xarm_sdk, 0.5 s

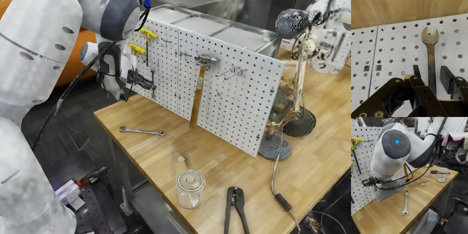R 539 420 135, 74 1 -67, -1 100 -1, 34. Camera 114 -449 756, 41 65 -64, 84 -54 0
arm.set_servo_cartesian([539.3, 419.9, 134.9, -179.6, 47.7, -178.9])
arm.set_gripper_position(330)

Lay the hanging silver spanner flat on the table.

arm.set_servo_cartesian([546.0, 424.6, 128.5, -179.9, 47.8, -178.8])
arm.set_gripper_position(335)
